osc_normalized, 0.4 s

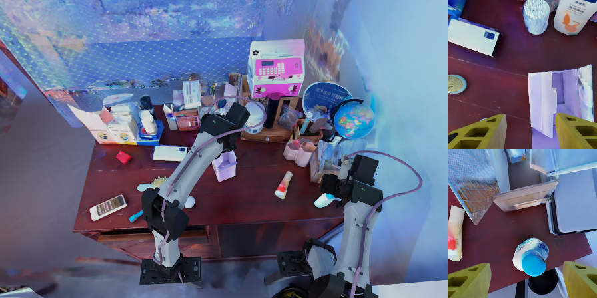R 214 -336 175, 47 -16 -87, -32 -95 0, 56. L 358 67 237, 43 19 -88, 25 -96 -8, 39. Camera -97 50 974, 51 -2 -86, -5 -100 -1

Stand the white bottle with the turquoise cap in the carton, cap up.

[-0.015, -0.008, -0.062, -0.004, -0.002, -0.066, -0.18, 0.019, -0.060, -0.069, 0.011, 0.003, 0.053, 0.19]
